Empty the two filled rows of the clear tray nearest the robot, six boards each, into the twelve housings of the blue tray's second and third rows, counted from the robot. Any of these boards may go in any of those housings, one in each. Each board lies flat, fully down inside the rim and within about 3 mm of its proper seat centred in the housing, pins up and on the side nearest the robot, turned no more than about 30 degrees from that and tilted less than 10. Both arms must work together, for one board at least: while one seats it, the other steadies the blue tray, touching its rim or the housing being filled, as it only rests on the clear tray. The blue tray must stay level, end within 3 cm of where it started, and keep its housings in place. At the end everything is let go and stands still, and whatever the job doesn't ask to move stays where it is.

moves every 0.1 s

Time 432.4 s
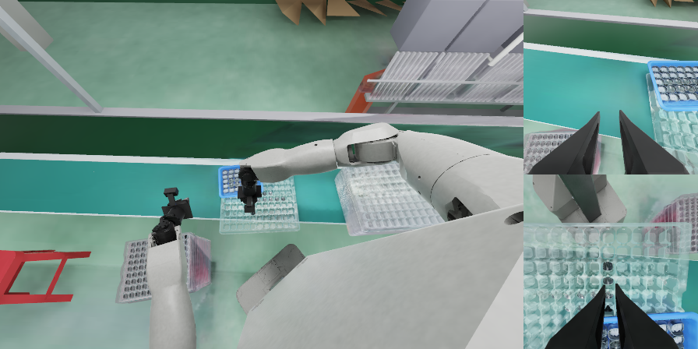C564 R488704314502594466400500495014e587612327 L417687317491565575599500512029e463642176 E462563

R507507489500503500500
R507506491
R506504494
R503503497
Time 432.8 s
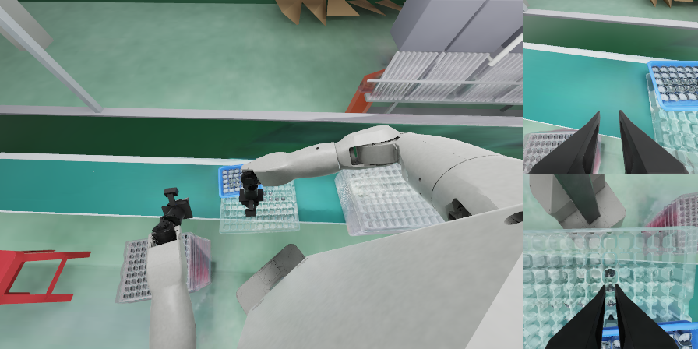C564 R489706312501594466400500497014e589613326 L417687317491565575599500512029e463642176 E462563

R501504499
R500506498
R501506496
R501506496
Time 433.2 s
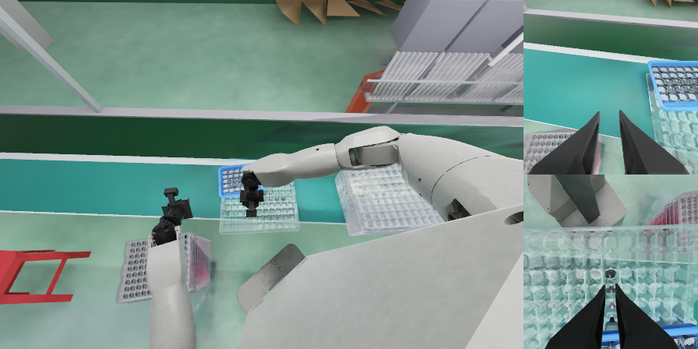C564 R489708311501594466400500498014e589613326 L417687317491565575599500512029e463642176 E462563

R500505496
R500502498
hold
hold
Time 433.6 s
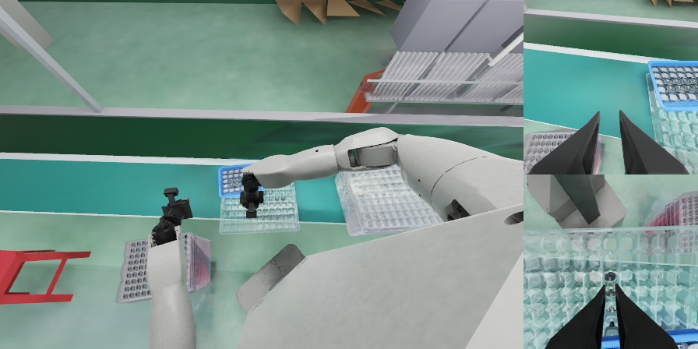C564 R489709311501594466400500498014e588614325 L417687317491565575599500512029e463642176 E462563

hold
R500505497500502500500
R500509495
R501508495500502499500
R500506495
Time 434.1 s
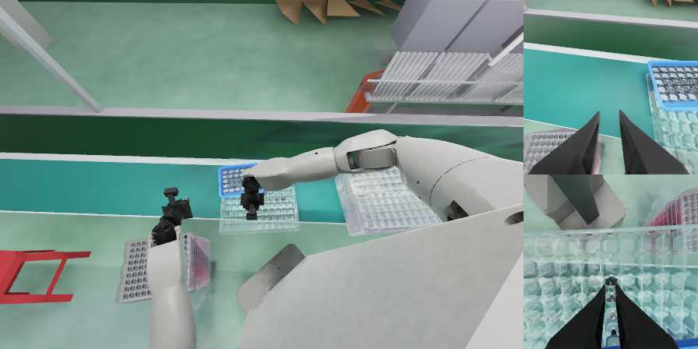C564 R490712309500594466400500500014e588615324 L417687317491565575599500512029e463642176 E462563

R499505496
R499503498
R500503497
R500504496
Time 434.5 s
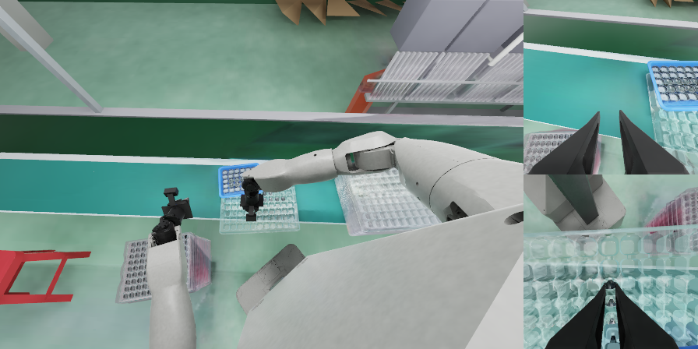C564 R489714309500594466400500500014e587616323 L417687317491565575599500512029e463642176 E462563

R501505496
R500504496
R500502498
R500501498
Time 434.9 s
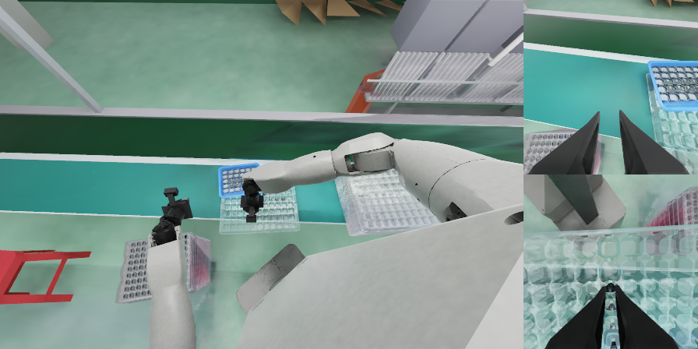C564 R489716308500594466400500500014e587616322 L417687317491565575599500512029e463642176 E462563

hold
hold
R500500498
hold
R500499498
R501499498
R500499498
R501499499
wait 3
R500498500499504500500
R500497501499508501500
R501497501500509500500
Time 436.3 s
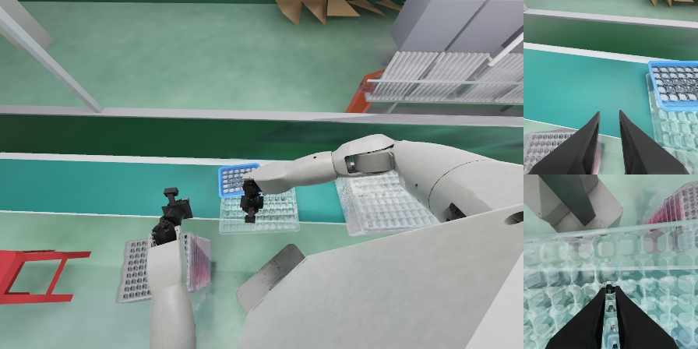C564 R489716308498594466400500505014e587617322 L417687317491565575599500512029e463642176 E462563

R502497501500509500500
R501497501500505500486
R502497501499502500487
R501497502500501500494
